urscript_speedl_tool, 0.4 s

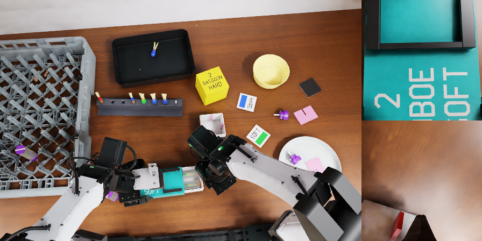R 72 879 149, -14 98 -11, 59 -1 -81, 0. L -108 878 141, 49 87 6, 13 0 -99, 75. Camera 915, -1 93 36, 100 1 0

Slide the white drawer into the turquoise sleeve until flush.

speedl(in_tool([-0.056, -0.031, 0.004, 0.08, -0.18, -0.02]), a=5) # right
rq_move(252) # right
speedl(in_tool([0.009, 0.001, 0.002, 0.00, 0.00, 0.00]), a=5) # left
rq_move(164) # left
